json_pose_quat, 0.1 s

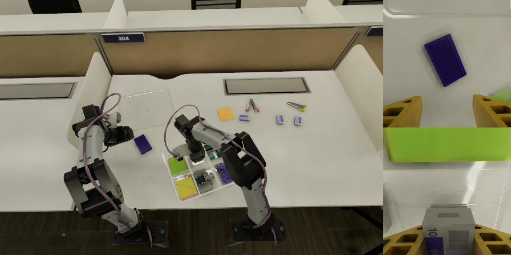R 311 6 38, -1 -2 -100, 94 34 -2, 28. L 356 305 142, 40 -26 -88, 14 -93 34, 44. Camera -91 14 915, 54 1 -84, -2 -100 -2
{"right": {"position": [0.311, 0.006, 0.038], "rotation": [0.000, -0.575, -0.818, 0.012], "gripper": 0.028}, "left": {"position": [0.356, 0.305, 0.142], "rotation": [0.156, 0.964, 0.101, 0.191], "gripper": 0.044}}

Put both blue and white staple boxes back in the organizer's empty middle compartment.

{"right": {"position": [0.313, 0.007, 0.026], "rotation": [-0.003, -0.574, -0.819, 0.009], "gripper": 0.022}, "left": {"gripper": 0.045}}
